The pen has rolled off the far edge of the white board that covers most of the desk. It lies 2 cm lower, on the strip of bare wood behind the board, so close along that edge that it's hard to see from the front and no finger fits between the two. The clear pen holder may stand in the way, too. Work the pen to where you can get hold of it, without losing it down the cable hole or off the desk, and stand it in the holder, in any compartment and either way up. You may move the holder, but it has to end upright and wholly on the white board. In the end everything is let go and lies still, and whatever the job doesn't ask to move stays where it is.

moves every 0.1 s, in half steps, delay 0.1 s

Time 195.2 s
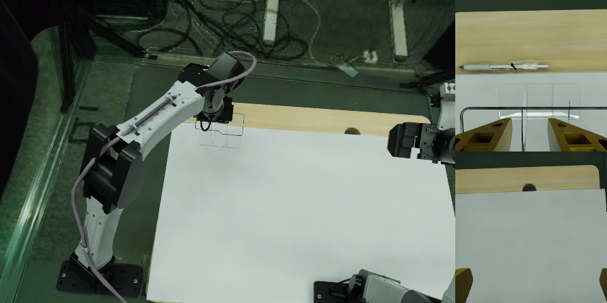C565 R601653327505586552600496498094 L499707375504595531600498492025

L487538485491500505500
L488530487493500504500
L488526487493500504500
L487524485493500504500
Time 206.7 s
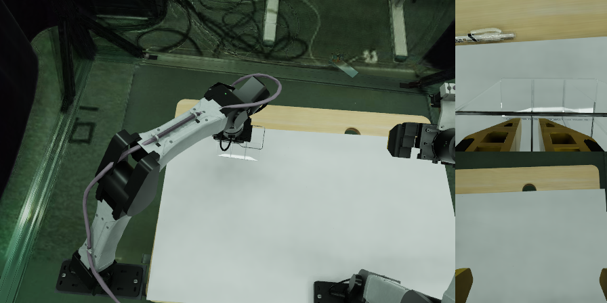C565 R601653327505586552600496497094 L511712364503596528599501488004

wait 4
L502494499502500499500
L503488501
L503478497
L506470494
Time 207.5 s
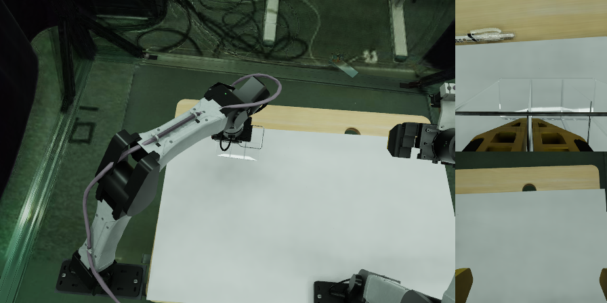C565 R601653327505586552600496497094 L511711364503596527599501488002

L518464484
L531462473505498496500
L544470465506498494500
L547476462506498494500
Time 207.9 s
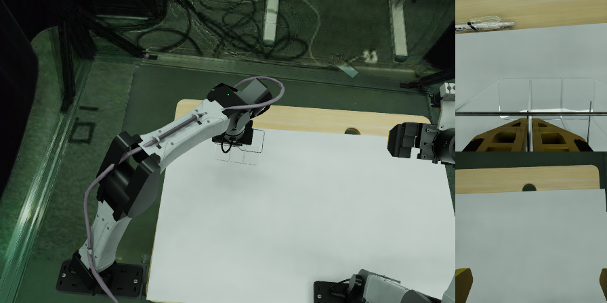C565 R601653327505586552600496497094 L513711358501597525599502487002

L537484472506496494500
L527492479507494496500
L515500489507494496500
L508508493508494498500
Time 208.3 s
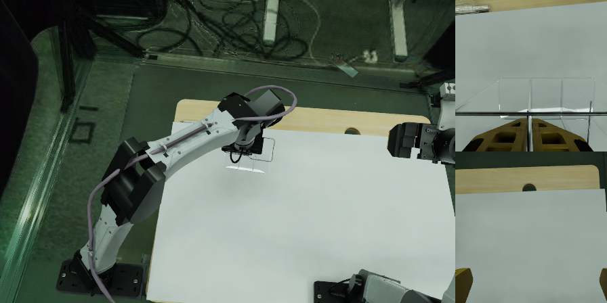C565 R601653327505586552600496497094 L518711354503597525599500487002

L501506496506496500500
L498506494
L496506495
L496506495
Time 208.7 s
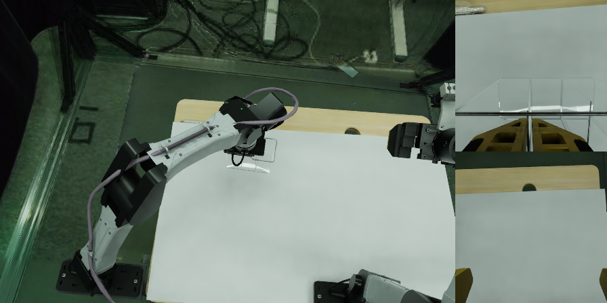C565 R601653327505586552600496497094 L519712354504596527599500487002

L496506495
L496506495
L496506495
L496506495
L496506495
L496506495
L496506493501498502509
L496506495501498502509
L496504495503498501506
L502496499
L502492499
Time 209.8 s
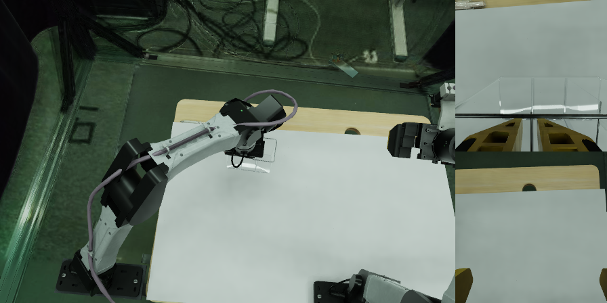C565 R601653327505586552600496497094 L518714353502596527599501488009

L502490499
L503488501501498497510
L501486502501500497510
L503472501501500497507
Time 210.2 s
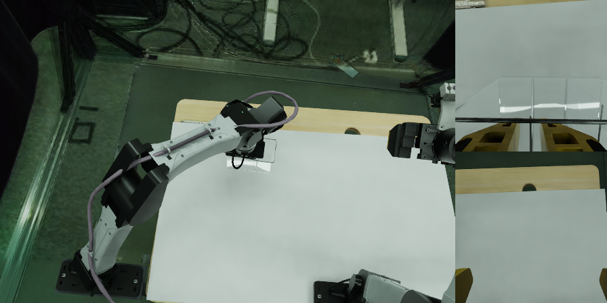C565 R601653327505586552600496497094 L518714353502596527599501489018

L501458502
L500430508499506498500
L504406518501514496500
L494400533496532493500
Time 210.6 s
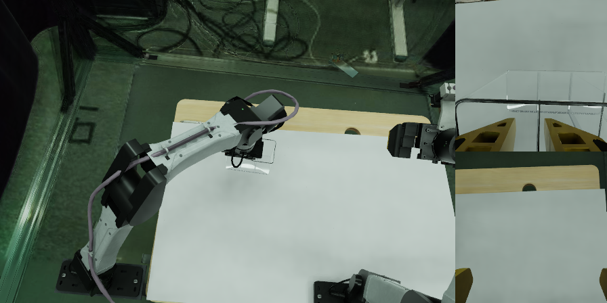C565 R601653327505586552600496497094 L516707352499597525599504487020

L480410538488548495500
L463432547481564493509
L458458553478578490508
L454500546476590489522
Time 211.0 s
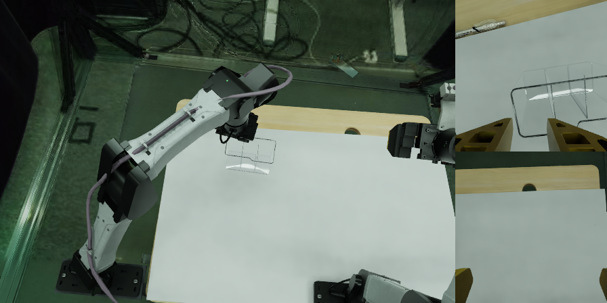C565 R601653327505586552600496497094 L511692358505598519593502464028

L456526541476598484518
L456548535481602479530
L456560533485602471522
L454590527491602465529
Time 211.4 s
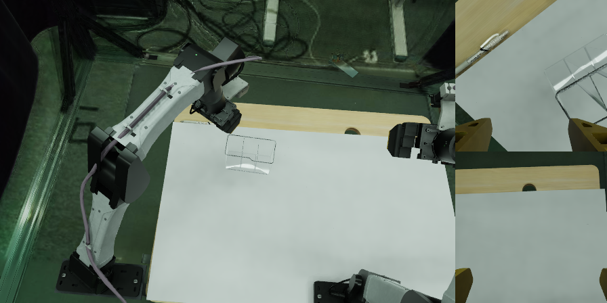C565 R601653327505586552600496497094 L503697365517598505570492429066

L452608521494600462519
L455608510499590463517
L463598508504580459509
L477580499504562465506
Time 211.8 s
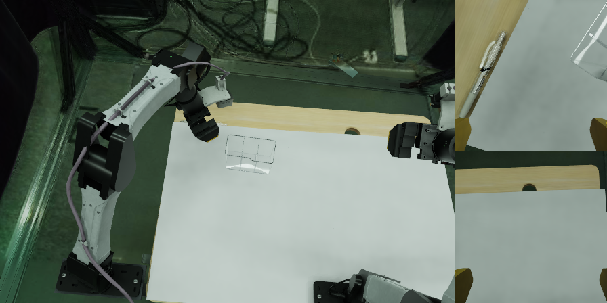C565 R601653327505586552600496497094 L494713368531595496534485407093

L486564494500546473500
L500540492498530480500
L505526494497518484500
L503518495494510487500
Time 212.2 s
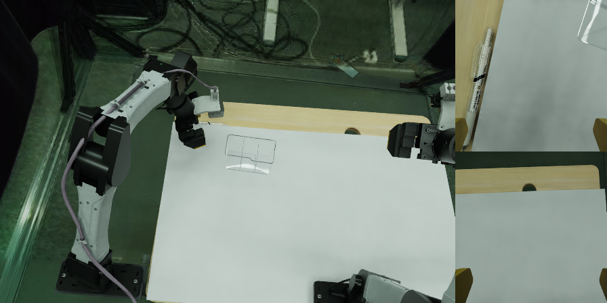C565 R601653327505586552600496497094 L493719367537593492515486402093

L501516496493506490500
L499516498493502490500
L499516498493502492500
L499514498494500494500
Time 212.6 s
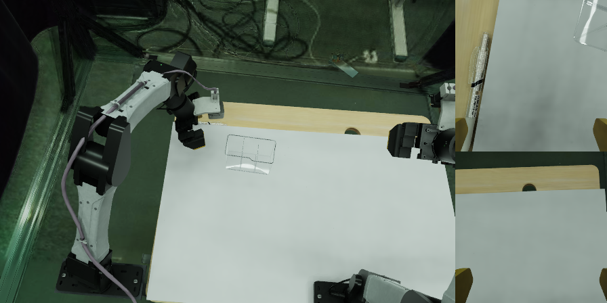C565 R601653327505586552600496497094 L493720367539592491513485402093

L499510498494500495500
L501504497
hold
hold
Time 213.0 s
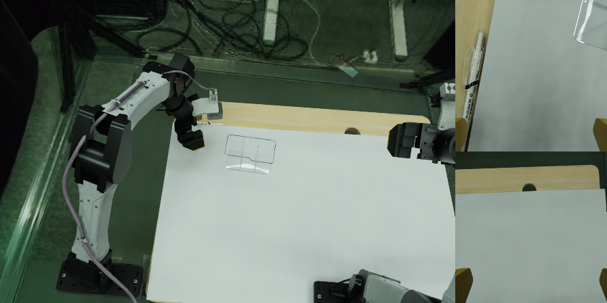C565 R601653327505586552600496497094 L493721366541590489513482402093

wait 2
L505502503
L510506505
L520514510
L533516517
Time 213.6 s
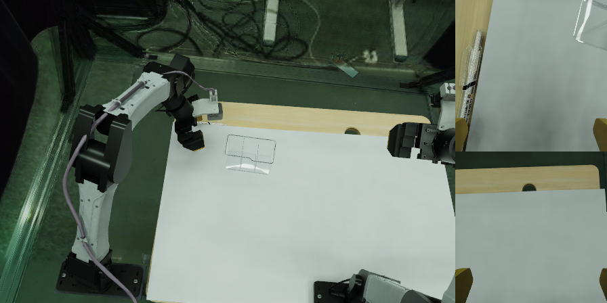C565 R601653327505586552600496497094 L493723366541590487513480403093

L531514519
L531510518506500498500
L527508512508502498500
L524508511506502498500
